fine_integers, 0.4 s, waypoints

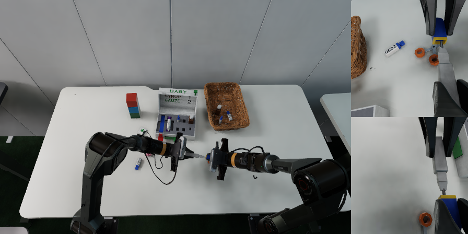R 269 -122 97, 39 56 -73, 92 -19 35, 16. L 290 -40 81, 1 -85 -52, -92 20 -34, 16. Camera -89 43 963, 55 -2 -84, -2 -100 1
26924,-12195,9742,-20460,-18877,-10746,1599,29036,-3972,8133,13003,-19614,11053,1619

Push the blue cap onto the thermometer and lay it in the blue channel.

26925,-12194,9743,-20457,-18879,-10746,0,28787,-4985,8448,13000,-19642,11104,100
